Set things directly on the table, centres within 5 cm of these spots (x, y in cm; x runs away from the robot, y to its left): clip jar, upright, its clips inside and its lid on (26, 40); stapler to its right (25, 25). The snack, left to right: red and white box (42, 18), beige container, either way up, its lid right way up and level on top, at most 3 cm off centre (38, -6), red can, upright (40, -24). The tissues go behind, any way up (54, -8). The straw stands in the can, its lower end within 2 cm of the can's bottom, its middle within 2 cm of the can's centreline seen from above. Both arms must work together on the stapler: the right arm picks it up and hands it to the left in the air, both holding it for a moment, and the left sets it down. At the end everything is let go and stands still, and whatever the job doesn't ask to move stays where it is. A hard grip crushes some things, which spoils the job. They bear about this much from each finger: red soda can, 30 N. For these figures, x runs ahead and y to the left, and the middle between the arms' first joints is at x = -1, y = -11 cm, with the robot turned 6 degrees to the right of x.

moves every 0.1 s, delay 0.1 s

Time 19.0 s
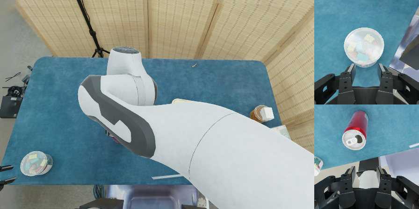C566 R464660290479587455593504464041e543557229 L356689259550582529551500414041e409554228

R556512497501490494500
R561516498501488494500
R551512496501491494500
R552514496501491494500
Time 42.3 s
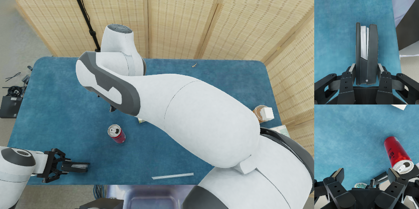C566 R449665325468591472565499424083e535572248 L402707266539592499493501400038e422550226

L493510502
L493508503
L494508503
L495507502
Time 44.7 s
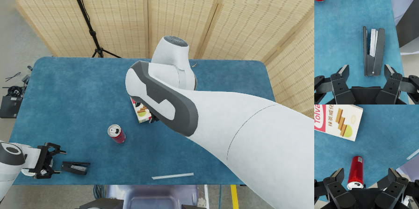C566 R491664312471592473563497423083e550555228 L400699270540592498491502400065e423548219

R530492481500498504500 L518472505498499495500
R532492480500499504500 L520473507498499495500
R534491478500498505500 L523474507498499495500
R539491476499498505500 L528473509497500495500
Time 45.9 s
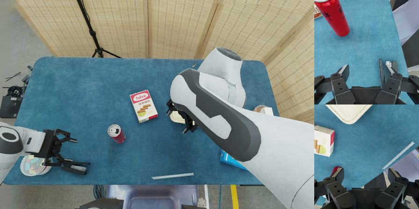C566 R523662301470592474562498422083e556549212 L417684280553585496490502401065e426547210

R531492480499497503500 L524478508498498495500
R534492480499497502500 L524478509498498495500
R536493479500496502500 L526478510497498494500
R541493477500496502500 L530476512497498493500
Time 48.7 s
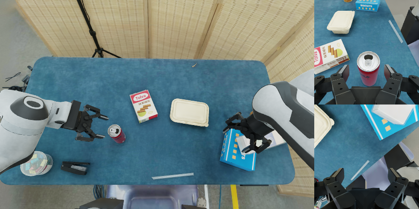C566 R574659283469591474562499422083e563547196 L451670300573568495491503400065e429548218

R500495493500497502500 L501495497497499499500
R500496494499497502500 L500496497
R500497496 L499497498
R500498498 L499498498
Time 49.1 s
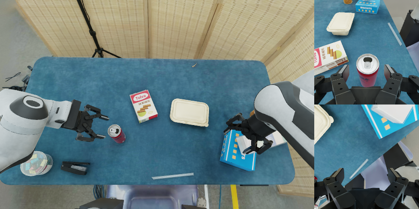C566 R574658281468591473564499423083e563547195 L451669300574566494491501400065e429548218

L499499498
L499499498
L499499498
L499499498
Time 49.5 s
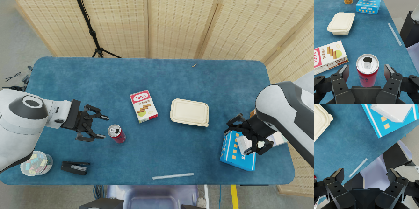C566 R574658280468591472565500424083e562547195 L451669300575566494492500400065e429548218

L499499498
L499499498
L499500498
L500500498
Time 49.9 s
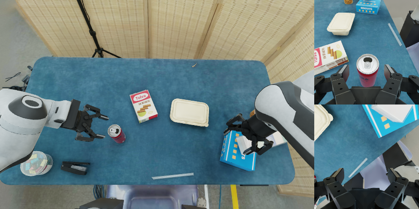C566 R574658281468591472565500424083e562547195 L451669300574566494492500400065e429548218

L500501498
hold
hold
hold
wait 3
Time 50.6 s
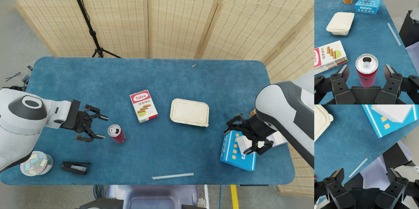C566 R574658281468591472565500424083e562547195 L451669300574567494491500400065e429548218

hold
hold
hold
hold
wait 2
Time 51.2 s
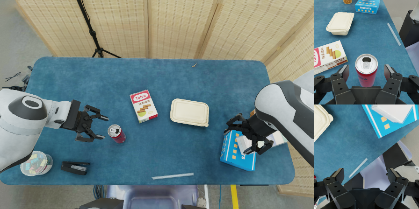C566 R574658281468591472565499424083e562547196 L451669299574567494491500400065e429548217

hold
L500500500500500500520
L500500500500500500520
L507510500500500500516
L514520499500500500507
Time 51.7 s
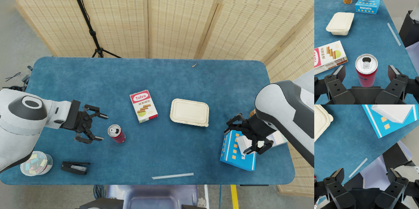C566 R574658281468591472565499424083e563547196 L451669299574567494491500400082e430548218

L521529500
L524534502
L523534504
L516527505
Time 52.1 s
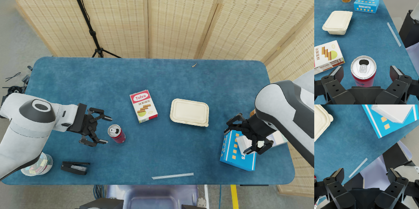C566 R574658281468591472565499424083e563547196 L456674297574567493491499400085e430548220

L513524506
L510521507
L510519507
L510519507
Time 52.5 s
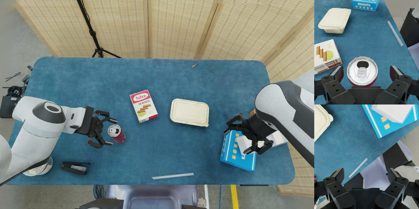C566 R574658281468591472565499424083e563547196 L459679297574567492491498400085e432549224

L510518506
L509517506
L509517506
L508516506
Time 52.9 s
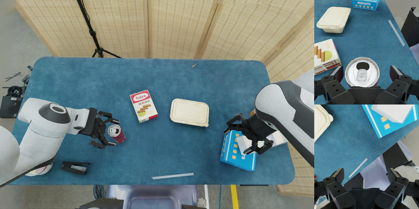C566 R574658281468591472565499424083e563547196 L462681297574567492491498400085e432549226

L507515506
L506513506
L504511506
L503509507
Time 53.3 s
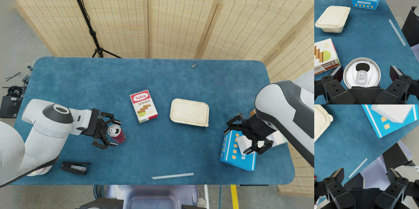C566 R574658281468591472564499424083e563547196 L463683297574566492491498400085e433549228

L503509507
L503509507
L503508505
L502506504
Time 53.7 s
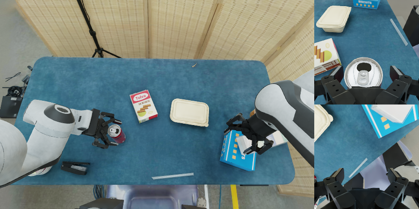C566 R574658281468591472564499424083e563547196 L463684298574567493491500400085e433550229

L500503503
L499500504
L499499503
L499499502
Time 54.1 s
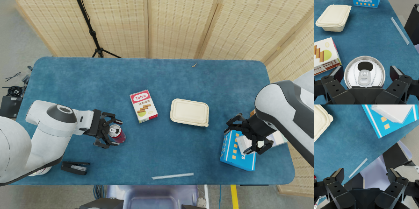C566 R574658281468591472564499424083e563547196 L464686298574567494491500400085e433550231

hold
hold
hold
hold
L500499499500500500468
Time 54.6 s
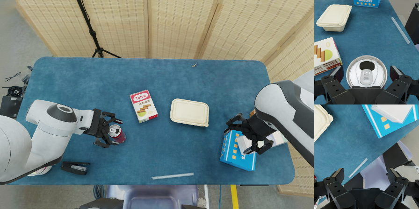C566 R574658281468591472564499424083e563547196 L464686299574567494491500400085e434550231

L500499499500500500468
L500498499500500500473
L500498499500500500482
L500498499500500500492
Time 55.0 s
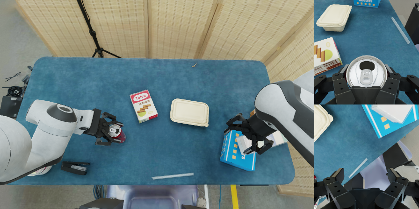C566 R574658281468591472564499424083e562547196 L464686299574567494491500400057e434550231

L500498499
L500498499
L500498499
L500491499
L500485499
L500476499
L500470497
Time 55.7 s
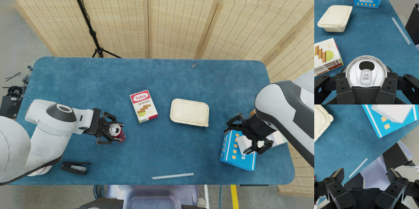C566 R574658281468591472565499424083e562547196 L464684299574567494491501400053e433550230

L500475495
L499482493
L498490492
L498496490497500500500
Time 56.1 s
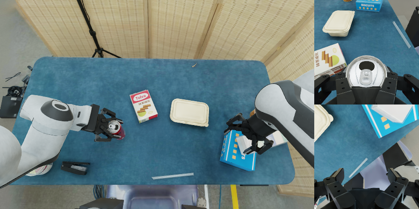C566 R574658281468591472565499424083e562547196 L464678301574567496491503400053e433549225

L498498490497500500500
L498498491497500500500
L498497493
L498497496
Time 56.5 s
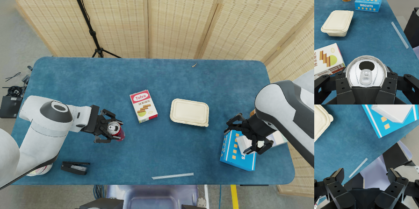C566 R574658281468591472565499424083e562547196 L464678299574567494491501400053e432548224

L499497498
hold
hold
hold
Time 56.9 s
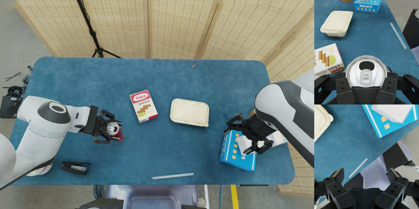C566 R574658281468591472565499424083e562547196 L463677298574567494492501400053e432548222

hold
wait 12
L515502501500505500500
L530502501500510500500
L531502502500510500500
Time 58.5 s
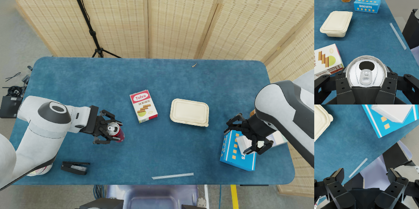C566 R574658281468591472565499424083e562547196 L465677298574567493490500400053e433548222

L539503504500513500500
L542503505500514500500
L546503506500515500500
L550503507500516500500
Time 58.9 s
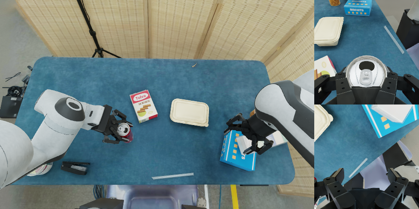C566 R574658281468591472565499424083e562547196 L476677297573567484478501403053e435549225

L551504507500516500500
L551504507499516500500
L536504507499511500500
L536504507499511500500
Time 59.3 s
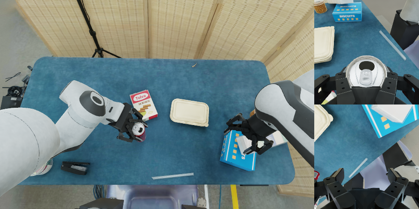C566 R574658281468591472565499424083e562547196 L491677297569567473462501407053e439550230

L537504507499512500500
L544503507499514500500
L536503507499511501500
L539503507499512501500
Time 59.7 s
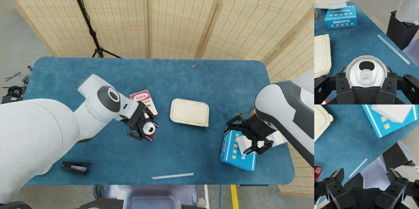C566 R574658281468591472565499424083e562547196 L501678297566567465452501413053e443552235

L540503507499513501500
L545503507499514500500
L536503507499511500500
L539505507499511500500
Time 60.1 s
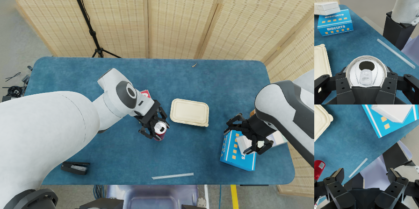C566 R574658281468591472565499424083e562547196 L512678297560567457441501419053e448555240

L539506507499512500500
L541505507499513501500
L538504507499511501500
L533509508499509501500
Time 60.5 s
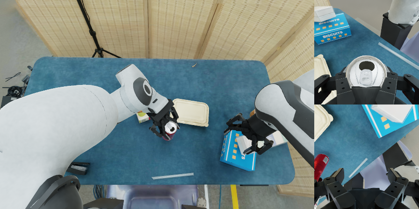C566 R574658281468591472565499424083e562547196 L522679297555567450432501427053e452558245

L525512507499507500500
L519514507499506500500
L516514506499504500500
L514511506500504500500
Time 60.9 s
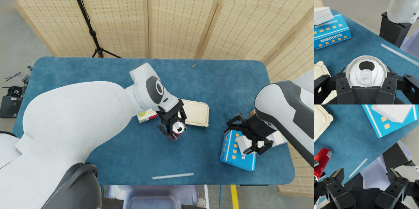C566 R574658281468591472565499424083e562547196 L529681297551567446427500432053e456562250

L513509505500504500500
L513507505500504500500
L513507505500504499500
L513507504500503499500
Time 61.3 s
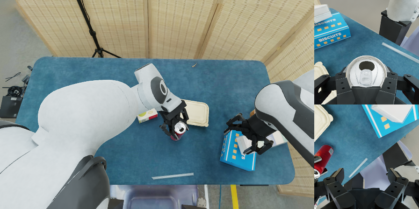C566 R574658281468591472565499424083e562547196 L532684297549567444425500434053e458564252

L511506504
L508504504
L506502504
L505502504
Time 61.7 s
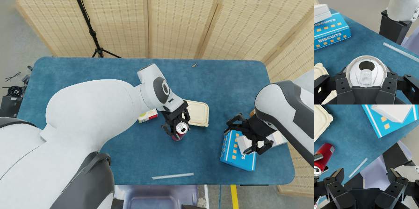C566 R574658281468591472564499424083e562547196 L533685298549567443424500435053e459566254

L505502503
L505502503
L504502502
L502502501
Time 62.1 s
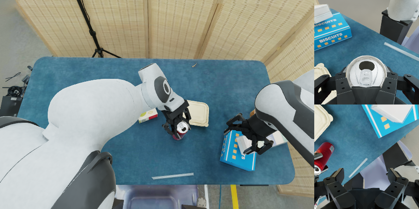C566 R574658281468591472564499424083e562547196 L534685298548567443424500435053e459566254

hold
hold
hold
hold
R492503508501501500460 L499501500501500500532
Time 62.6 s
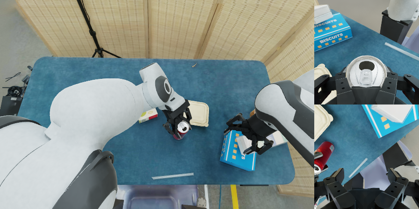C566 R574658281468591472564499424083e562547196 L535686299548567443423500436053e460567255

R484505515501502500460 L499501500501500500532
R474508525501504500462 L499501500501500500528
R466511534501505500471 L499500500501500500519
R471510530500504501480 L499500500501500500510
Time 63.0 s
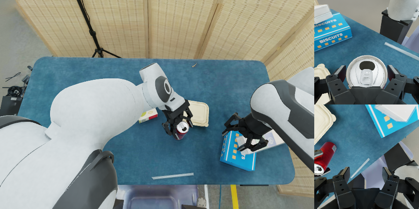C566 R571658283469591473563499423057e562547196 L535686298548567443423500436080e460567255

R470511533500505501488 L494487506
R470512537500506501500 L489475512
R475510535500505502500 L488472513
R474510536500505502500 L481464517500496501500
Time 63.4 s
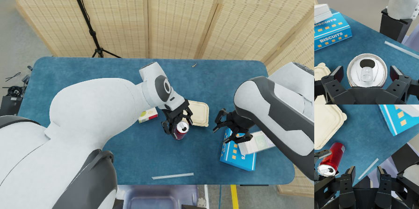C566 R562661290469592475561499421041e562547200 L534685300548567444423501436085e459566255

R473510536500505502500 L474459519500493502500
R472510537500505502500 L470457520500491503500
R467511540500506502500 L464466519501486504500
R463513543500506502500 L460476516502481505500
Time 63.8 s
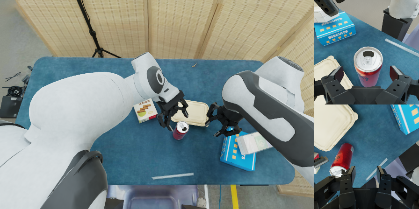C566 R556662297469592476558499418041e561548206 L528678307550569448426502433085e456564253

R469512538500505502500 L466485508501483505500
R468513539500505502500 L467495505502480505500
R467513541500506502500 L468500504502478505500
R472511536500505502500 L476500502502480504500
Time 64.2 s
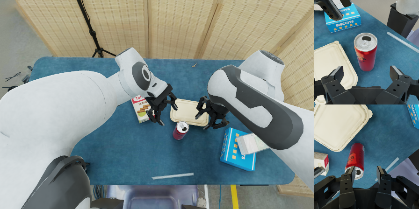C566 R547665305469592478555499416041e561549213 L517677314553574457436501423085e452560249

R468512538500505502500 L473500503502479504500
R465513541500506502500 L471500506502477505500
R470512536500505503500 L476497505502479504500
R467515538500506503500 L473498505501478504500
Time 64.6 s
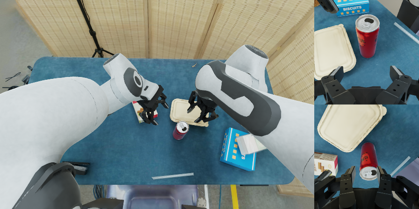C566 R540667312469593480552499414041e559551219 L509681317554578469450501414085e450558246

R466518540500506503500 L471499507501476504500
R471517536500505502500 L475498505501479503500
R468520537500505502500 L472499506501477503500
R466523539500506503500 L470500507501476504500
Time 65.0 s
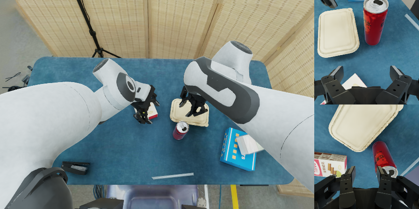C566 R532670320468593481548499412041e558553226 L501685320554582481465501406085e448557244

R471521534500505503500 L475498505501479503500
R470525535499505503500 L472499506500478504500
R469528537499505503500 L470501507500476504500
R473525533500505503500 L475499506500479503500
